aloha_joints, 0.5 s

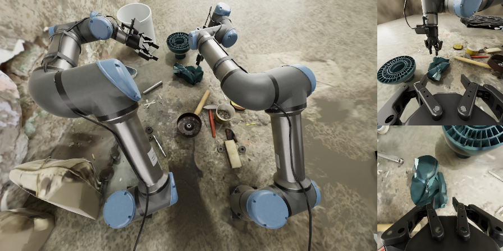R joints -72 -144 -46 -75 107 -41, 831 -55 98, 0 30 -96, 85 -50 -16, 51. L joints -69 -132 -59 -104 39 120, 764 189 214, 3 -82 -57, -100 -3 0, 88. Camera 77 14 769, 40 0 -92, 0 -100 0
[-1.203, -2.304, -1.027, -1.818, 0.679, 2.098, 1.00, -1.262, -2.519, -0.800, -1.304, 1.863, -0.717, 0.59]

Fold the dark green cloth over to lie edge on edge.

[-1.203, -2.304, -1.027, -1.818, 0.679, 2.098, 1.00, -1.245, -2.607, -0.688, -1.348, 1.870, -0.705, 0.58]
